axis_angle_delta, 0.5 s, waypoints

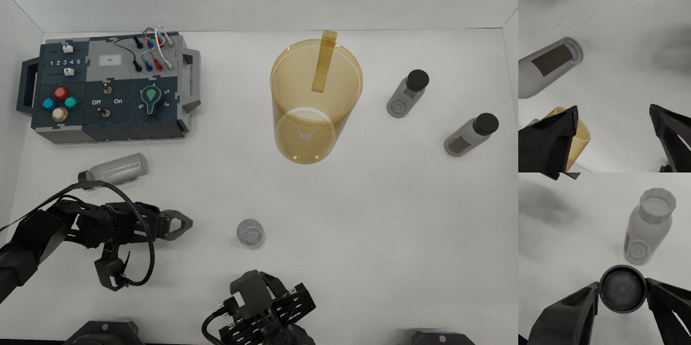R 151 38 127, 58 34 -74, 50 -87 -1, 40. L 265 190 104, 12 -57 -81, 22 81 -54, 67. Camera 165 -3 835, 26 5 -96, 2 -100 -4

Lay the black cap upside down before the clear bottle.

right position: 0.6 0.5 -9.9; rotation: -0.54 0.81 0.22 1.7; gripper: 2.8
left position: 5.4 8.6 -1.4; rotation: 0.53 -0.47 -0.71 44.4
